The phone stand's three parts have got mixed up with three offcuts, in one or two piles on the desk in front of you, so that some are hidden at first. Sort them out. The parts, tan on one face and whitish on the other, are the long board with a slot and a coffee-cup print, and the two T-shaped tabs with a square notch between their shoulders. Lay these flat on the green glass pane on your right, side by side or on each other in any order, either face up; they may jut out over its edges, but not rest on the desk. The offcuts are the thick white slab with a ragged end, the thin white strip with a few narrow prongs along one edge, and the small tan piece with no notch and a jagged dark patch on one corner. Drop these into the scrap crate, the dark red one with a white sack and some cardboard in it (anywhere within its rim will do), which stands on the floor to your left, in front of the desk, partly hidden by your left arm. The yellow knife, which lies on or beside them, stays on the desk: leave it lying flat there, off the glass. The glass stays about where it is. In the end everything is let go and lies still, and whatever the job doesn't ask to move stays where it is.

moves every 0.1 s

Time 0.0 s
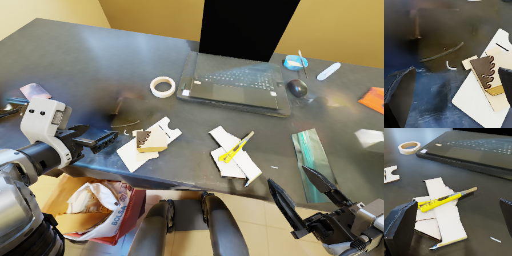C563 R552563258471528592596503529080e548538174 L449572285519565574598494480080e456560218

R498502502497495499500
R496504503493489498500
R495505505490485497500
R495504506490483497500
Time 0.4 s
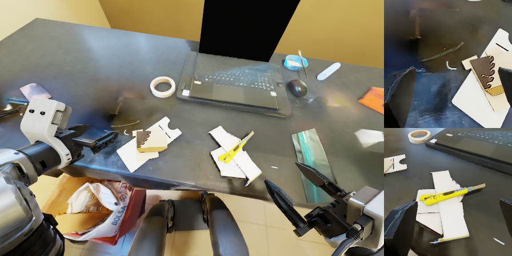C563 R551565259460536584591502542080e555538176 L449572285519565574598494480080e456560218

R495504506490483496500
R495505505490483495500
R496507504489484494500
R497507505490483494500
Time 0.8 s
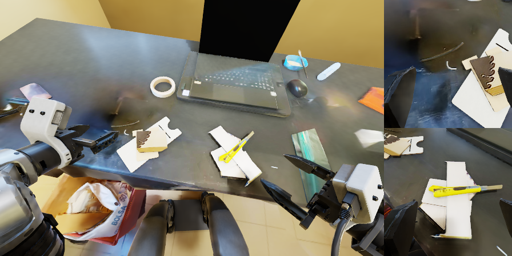C563 R549566261447547570581502559080e565537183 L449572285519565574598494480080e456560218

R497507505490483493500
R497507505490483493500
R497507505490483492500
R498507505491484491500
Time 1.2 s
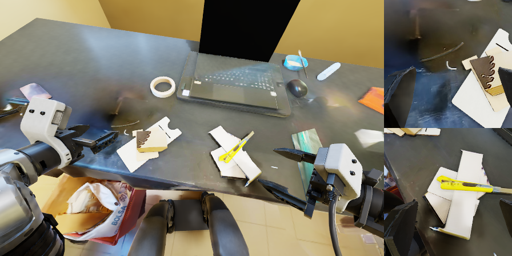C563 R546569263437561549563503577080e575535194 L449572285519565574598494480080e456560218

R498508504492484490500
R498508505493483490500
R499508506494483489500
R500508507494483488500
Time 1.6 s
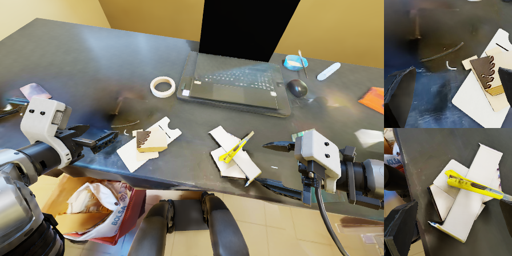C563 R544571264436571529545504589080e580532206 L449572285519565574598494480080e456560218

R500507506495483488500
R500508506495483487500
R501508506497483487500
R501507507498483487500
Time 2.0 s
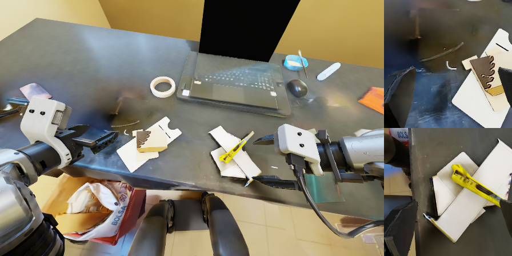C563 R542573266441580511524504597080e581530217 L449572285519565574598494480080e456560218

R501507507498483487500
R501506509499482486500
R502506509500482486500
R503506509501482486500
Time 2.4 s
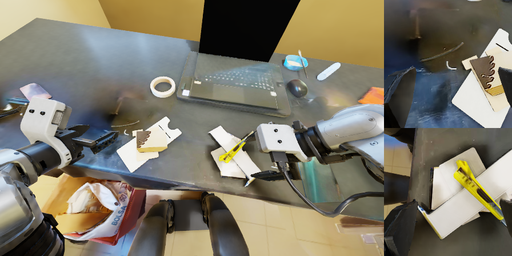C563 R540576267451587498504504600080e580529226 L449572285519565574598494480080e456560218

R502505510503483487500
R501505510503483487500
R500504511504483487500e493491522
R500504512505482487500e493489522
